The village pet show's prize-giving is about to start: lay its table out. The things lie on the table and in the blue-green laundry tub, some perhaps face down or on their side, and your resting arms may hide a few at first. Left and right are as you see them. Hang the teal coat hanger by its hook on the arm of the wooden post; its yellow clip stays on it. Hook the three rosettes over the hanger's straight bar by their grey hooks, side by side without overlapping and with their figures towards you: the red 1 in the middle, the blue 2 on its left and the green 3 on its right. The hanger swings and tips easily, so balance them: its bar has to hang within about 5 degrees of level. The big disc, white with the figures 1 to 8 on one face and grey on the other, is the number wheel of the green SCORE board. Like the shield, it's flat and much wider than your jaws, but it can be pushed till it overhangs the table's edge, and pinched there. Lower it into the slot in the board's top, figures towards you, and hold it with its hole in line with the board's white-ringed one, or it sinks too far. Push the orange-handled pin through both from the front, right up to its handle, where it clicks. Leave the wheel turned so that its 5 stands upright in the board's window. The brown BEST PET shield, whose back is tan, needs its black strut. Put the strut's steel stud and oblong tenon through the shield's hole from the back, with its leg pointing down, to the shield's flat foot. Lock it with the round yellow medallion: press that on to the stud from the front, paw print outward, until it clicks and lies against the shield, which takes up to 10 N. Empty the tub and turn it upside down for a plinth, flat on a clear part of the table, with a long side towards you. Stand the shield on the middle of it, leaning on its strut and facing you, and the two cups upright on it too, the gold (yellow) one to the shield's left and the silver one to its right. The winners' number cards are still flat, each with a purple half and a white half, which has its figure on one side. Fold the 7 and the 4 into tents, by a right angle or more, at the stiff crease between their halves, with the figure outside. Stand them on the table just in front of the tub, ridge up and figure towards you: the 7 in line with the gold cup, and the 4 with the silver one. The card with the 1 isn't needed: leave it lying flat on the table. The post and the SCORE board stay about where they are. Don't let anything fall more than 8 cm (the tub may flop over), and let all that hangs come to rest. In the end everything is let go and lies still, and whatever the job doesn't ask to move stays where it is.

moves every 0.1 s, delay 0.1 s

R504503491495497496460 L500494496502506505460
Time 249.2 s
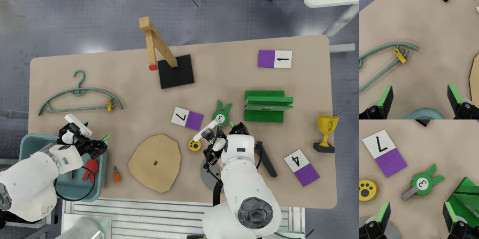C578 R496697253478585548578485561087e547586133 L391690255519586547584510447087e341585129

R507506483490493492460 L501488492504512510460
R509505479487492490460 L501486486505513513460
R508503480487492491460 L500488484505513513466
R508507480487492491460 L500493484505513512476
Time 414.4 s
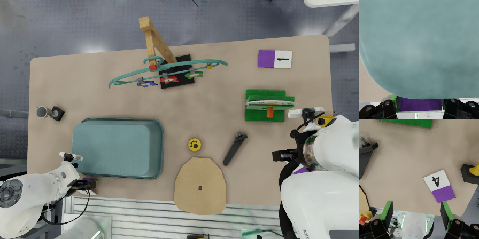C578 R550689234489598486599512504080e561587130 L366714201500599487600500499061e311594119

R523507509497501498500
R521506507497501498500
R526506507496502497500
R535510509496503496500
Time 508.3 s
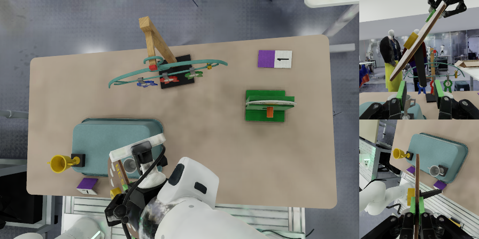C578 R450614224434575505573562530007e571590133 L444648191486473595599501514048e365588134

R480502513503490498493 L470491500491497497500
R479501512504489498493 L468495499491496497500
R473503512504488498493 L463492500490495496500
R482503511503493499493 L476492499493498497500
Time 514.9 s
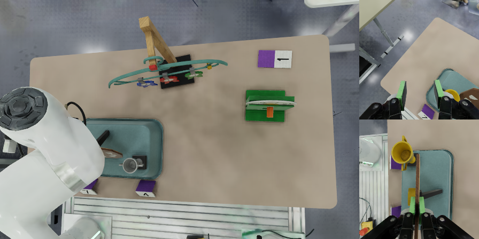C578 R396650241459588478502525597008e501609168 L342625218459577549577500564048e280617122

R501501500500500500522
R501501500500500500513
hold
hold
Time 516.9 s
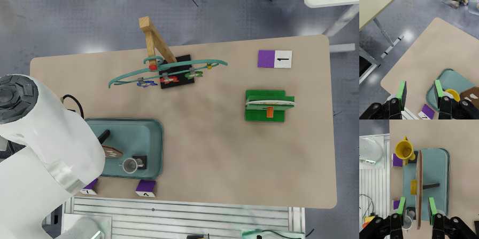C578 R401639243459588479502524597041e503609170 L342624218459577549577500564048e280617122

R536499492
R535498492
R534499493
R533500495
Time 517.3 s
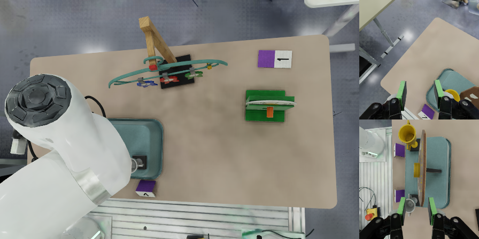C578 R416637241459588478502525597041e514599163 L342624218459577549577500564048e280617122

R534498494
R534498494
R534499494
R534498494
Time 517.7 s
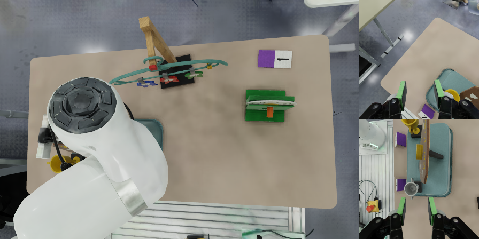C578 R430636239459588478502525597041e525593157 L342624218459577549577500564048e280617122

R534498494
R531498494
R519499496
R514499497
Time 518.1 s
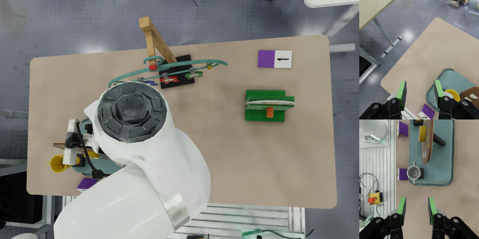C578 R443635238459588478502525597041e535589153 L342624218459577549577500564048e280617122

R514500499
R516499498
R514498498
R509499498
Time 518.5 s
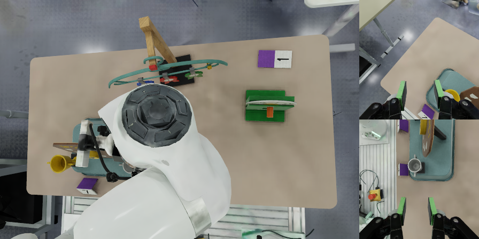C578 R450635237459588478502525597041e540588151 L342624218459577549577500564048e280617122

R508500499
R508499499
R508498498
R507499499
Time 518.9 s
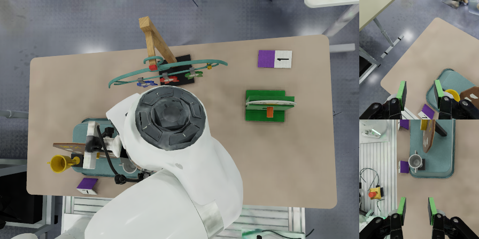C578 R453635236459588478502525597041e542588149 L342624218459577549577500564048e280617122

R506499499
R504499500
R502499499
hold
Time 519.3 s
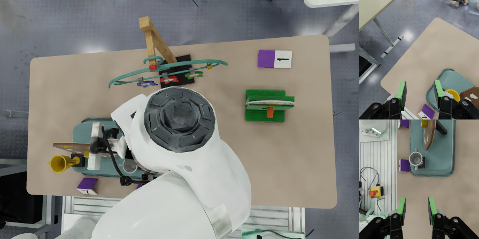C578 R455635236459588478502525597041e544587149 L342624218459577549577500564048e280617122

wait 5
R513504506501500499500
R526510512502500497500
R534513515502500497500
R521509508
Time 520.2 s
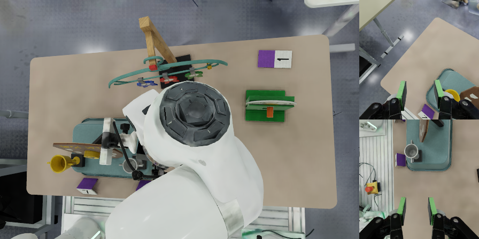C578 R462637239461590480502523597041e545587149 L342624218459577549577500564048e280617122

R519509508502499498500
R524511511503499497500
R532514515503500496500
R522509509
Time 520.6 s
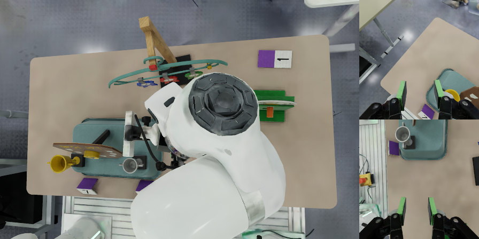C578 R472642244465592482503520598041e546587148 L342624218459577549577500564048e280617122

R519508509502500498500
R524510512503500497500
R533514515503500497500
R521510509
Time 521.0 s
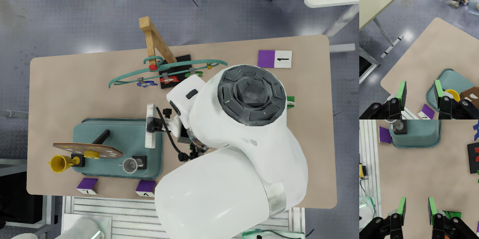C578 R483646249469594485504517599041e548587148 L342624218459577549577500564048e280617122

R519509509502500498500
R524510512502500497500
R533514515502500496500
R522510511
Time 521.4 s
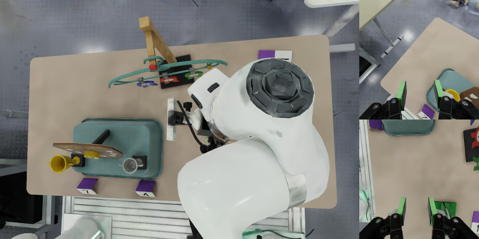C578 R493650253472595488504514599041e549587148 L342624218459577549577500564048e280617122

R518509510502500498500
R523510512503500497500
R533514516503500496500
R521510510
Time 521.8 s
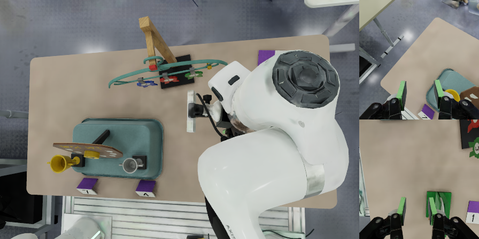C578 R501653257476597490505511599041e550587148 L342624218459577549577500564048e280617122

R518509510502499498500
R524511513503499497500
R533514516503500497500
R521511511
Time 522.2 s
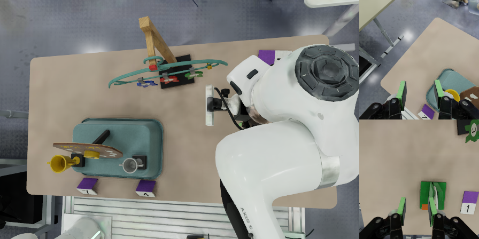C578 R514658263481598494504507600041e550587149 L342625218459577549577500564048e280617122

R519509510502500498500
R524510512502500496500
R533514515503500496500
R521510511
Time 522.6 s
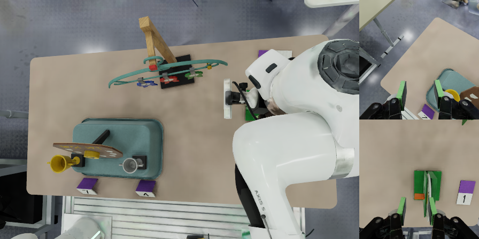C578 R524662267485599496505504600041e549588151 L342625218459577549577500564048e280617122

R519510511502500498500
R524510512502500497500
R531513515502500496500
R521509511
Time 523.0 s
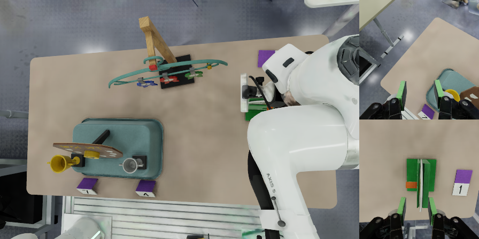C578 R534666272489599499505501600041e548588153 L342625218459577549577500564048e280617122

R506513506
R498516503
R497519501
R498511501
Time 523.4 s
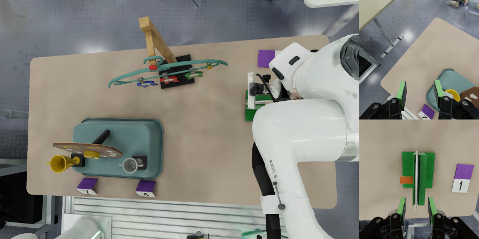C578 R538672274490600499505501600041e547589155 L342625218459577549577500564048e280617122

R498507501
R499507501
R499510501
R498509502
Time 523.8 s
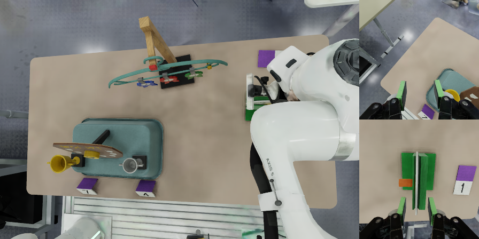C578 R537675274490600499505501600041e546589156 L342625218459577549577500564048e280617122

R498508502
R498508501
R499508501
R499505501
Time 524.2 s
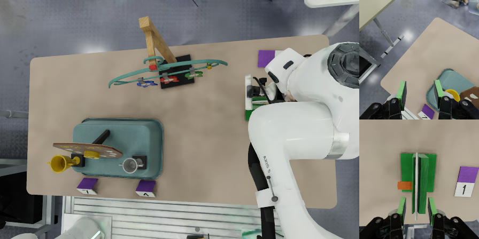C578 R537678274490600499505501600041e546589156 L342625218459577549577500564048e280617122

R499502501
hold
hold
R500500501501500500460
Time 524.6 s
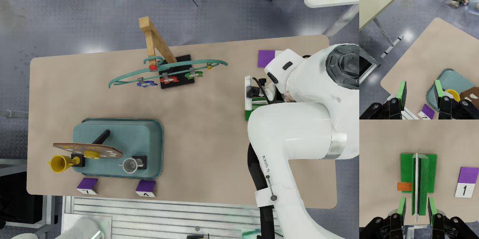C578 R537679274490600499505501600041e546589156 L342624218459577549577500564048e280617122

R500500500501500500460
R500500499501500500463
R500500499500500500473
R500500500500500500483
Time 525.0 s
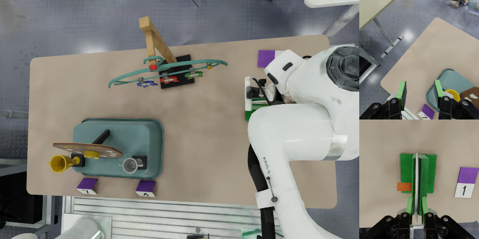C578 R537679274490599500505500600012e546589156 L342624218459577549577500564048e280617122

R500500500500500500493
R500500500500500500495
R500500500500500500495
R497500500500500494495
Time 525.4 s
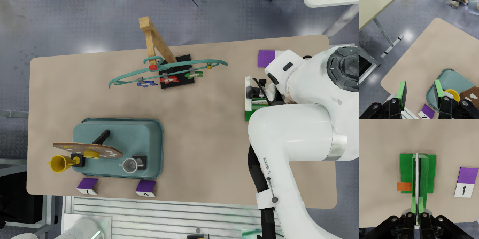C578 R537679274490599500505500600005e546589156 L342624218459577549577500564048e280617122

R495500501499500489495
R494500501499500489495
R496500501499500490495
R496501500500500489495
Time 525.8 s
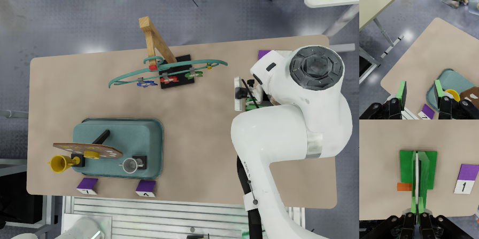C578 R535679274501600500505500600005e544589157 L342624218459577549577500564048e280617122

R495501500500500489495
R498500500499500495495
hold
hold
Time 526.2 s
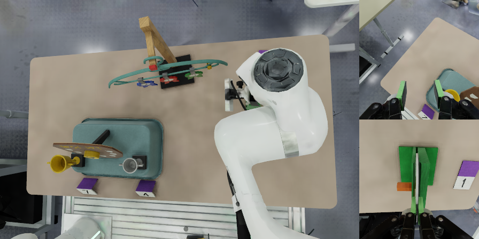C578 R533679274514599499504500600005e541590158 L342624218459577549577500564048e280617122

hold
hold
R500500500500500500530
R500500500500500500530
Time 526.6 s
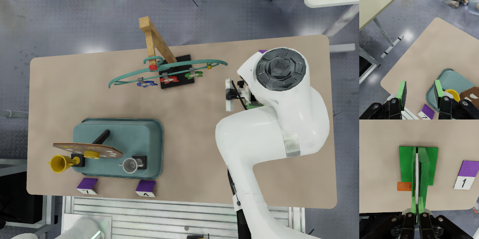C578 R534679274513599499504500600006e541590158 L342624218459577549577500564048e280617122

R500500500500500500528
R500500500500500500519
R500500500500500500509
hold
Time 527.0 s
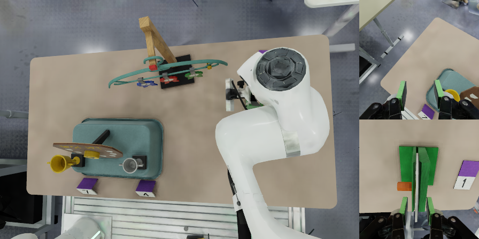C578 R534679274513599499504500600035e541590158 L342624218459577549577500564048e280617122

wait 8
R500485500
R500469500
R501459494
R503462488
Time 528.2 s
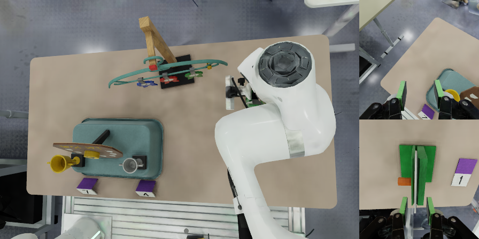C578 R534671274513599499504500600035e543589157 L342624218459577549577500564048e280617122

R507469479
R509470472
R510469467
R510470467
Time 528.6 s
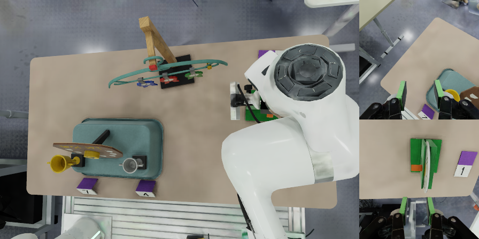C578 R536657266513599499504501600035e550588150 L342624218459577549577500564048e280617122

R506483481
R502496494
R500504502
R500502502
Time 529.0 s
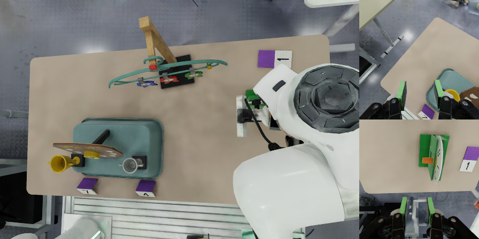C578 R538652259513599499504501600035e556587143 L342624218459577549577500564048e280617122

R501497499
R501498498
hold
hold
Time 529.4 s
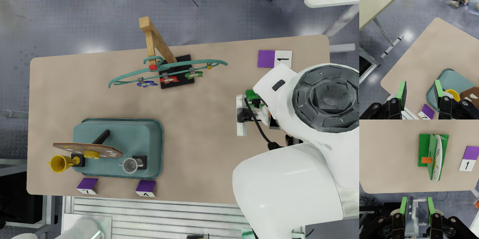C578 R539651259513599499504500600035e556587143 L342624218459577549577500564048e280617122

hold
hold
hold
hold
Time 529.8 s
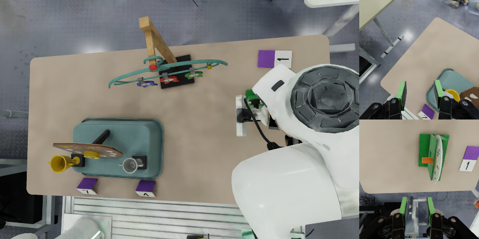C578 R538651259513599499504500600035e556587143 L342624218459577549577500564048e280617122

hold
hold
hold
hold
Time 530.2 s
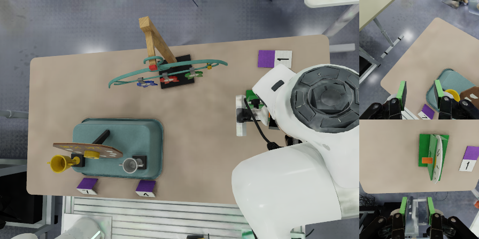C578 R538651259513599499504500600035e556587143 L342624218459577549577500564048e280617122

hold
hold
hold
hold
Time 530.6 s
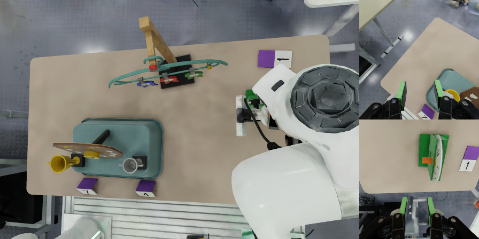C578 R538651259513599499504500600035e556587143 L342624218459577549577500564048e280617122

done
